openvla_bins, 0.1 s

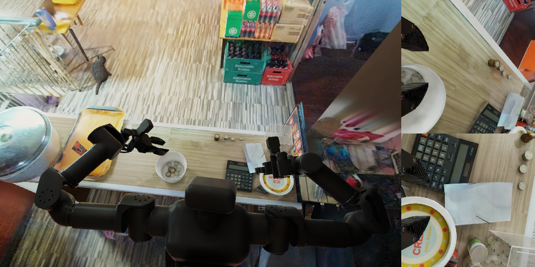R 311 183 1109, -3 25 97, 100 -8 5, 49. L -187 71 1160, 64 20 74, 43 71 -56, 47. Camera 1192, 0 -50 -87

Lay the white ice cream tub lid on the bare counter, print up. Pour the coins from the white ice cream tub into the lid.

128 130 127 128 128 128 115 128 128 128 128 128 128 114
